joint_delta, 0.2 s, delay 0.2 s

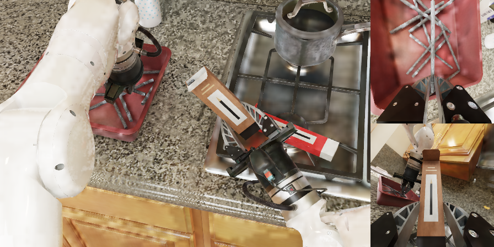R joints 9 -53 -58 -107 35 -33 -73, 534 -31 145, 78 56 26, 37 -76 53, 46. L joints -26 -89 85 -40 108 14 57, 656 192 79, 31 3 -95, 89 -35 28, 6. Camera -13 -19 839, 60 9 -79, 6 -100 -7

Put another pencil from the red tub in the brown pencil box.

R500500500500500500500486 L421578461423412441484494
